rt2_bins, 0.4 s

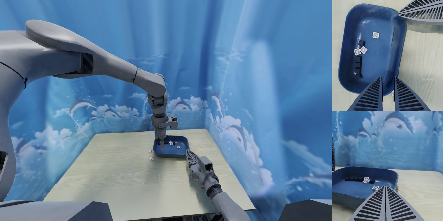R 270 -110 62, 94 22 -26, 23 -97 0, 0. L 290 55 98, 2 -2 -100, -99 -12 -2, 25. Base. Camera -120 24 602, 86 1 -51, 0 -100 -1

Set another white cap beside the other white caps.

0 128 128 128 128 128 128 255 149 86 125 130 130 112 197 128 128 128
